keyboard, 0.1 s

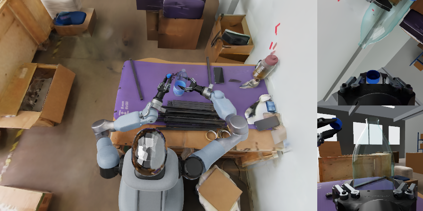R 191 1062 754, -89 0 46, 46 0 89, 88. L 92 923 693, 42 -28 86, -66 56 50, 30. Camera 1234, 2 89 45, 100 -2 0

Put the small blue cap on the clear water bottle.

R> x41 L> d5 r1 w4 i2 q2 j3 x30
